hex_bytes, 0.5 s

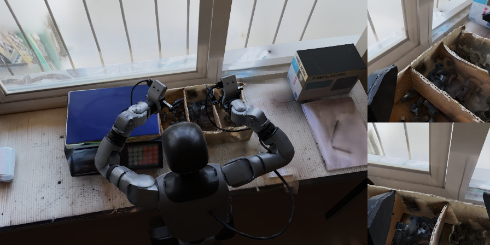R 128 1082 786, -35 31 89, 93 2 36, 80. L -38 1081 745, 65 31 70, 74 -5 -67, 80. Camera 1319, 0 86 50, 100 0 0

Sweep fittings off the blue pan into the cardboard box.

8008008008008008000029178A45BF5D3652B26000
